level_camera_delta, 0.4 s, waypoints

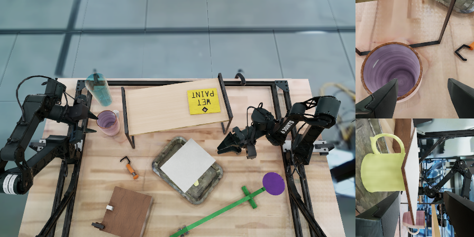R 150 951 316, -89 12 -44, -14 -99 -1, 43. L -336 932 413, 67 74 4, 3 3 -100, 49. Camera 1072, -1 91 43, 100 1 0

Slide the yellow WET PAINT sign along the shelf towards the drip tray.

R479445550467543494501 L500500500500500500501
